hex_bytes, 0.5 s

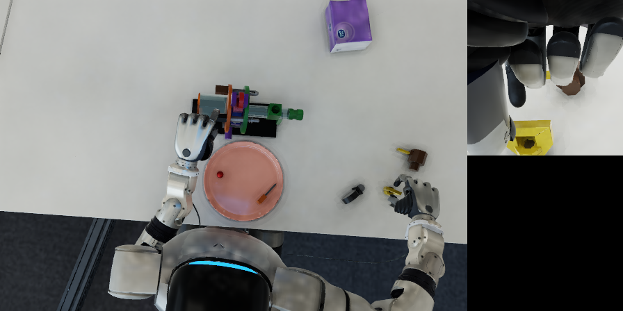R 373 850 22, -26 96 10, -40 -1 -92, 21, tips -11 -80 124, -12 -114 123, -1 -82 78, 13 -84 74, 29 -88 66. L -36 770 176, 66 50 56, 1 -75 66, 18, tips 22 75 131, 19 106 131, 20 80 83, 32 82 74, 44 86 63. Camera 899, 0 99 12, 100 0 0

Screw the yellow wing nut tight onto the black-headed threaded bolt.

7F77FF8038037EF7FAC58800800800800800800800800800800800800800800800800800800800800800FFF800800800800800800800800800800800800800800800
